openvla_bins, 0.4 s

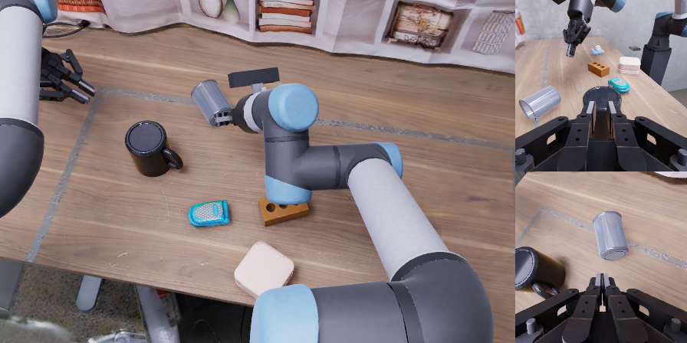R -53 -113 1044, -39 -4 92, 91 -19 38, 1. L -365 -165 1040, 84 52 13, -44 80 -40, 15. Camera 1045, 0 -45 -90

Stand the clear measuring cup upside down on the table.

121 122 157 155 131 118 127 128 128 128 128 128 128 44
